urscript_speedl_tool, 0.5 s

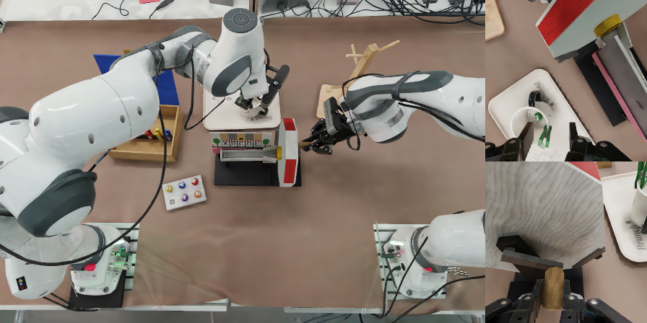R 210 928 378, -67 73 -12, 2 18 98, 23. L 21 798 480, 10 99 8, -51 12 -85, 41. Camera 1046, -1 95 32, 100 1 0

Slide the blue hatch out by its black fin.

speedl(in_tool([0.031, -0.008, -0.033, 0.00, 0.00, 0.00]), a=5) # right
rq_move(254) # right
speedl(in_tool([0.091, 0.034, -0.065, -0.05, -0.04, -0.27]), a=5) # left
rq_move(131) # left
